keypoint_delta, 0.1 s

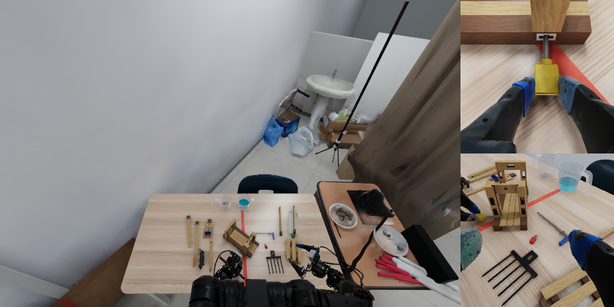R 322 1035 334, -75 21 63, 64 0 77, 79. L 56 1199 344, 48 63 61, 79 0 -62, 22. Camera 1221, 0 71 71, 100 -1 0

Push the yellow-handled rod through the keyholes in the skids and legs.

R500500500497500497503500504 L502500499482498516515498489
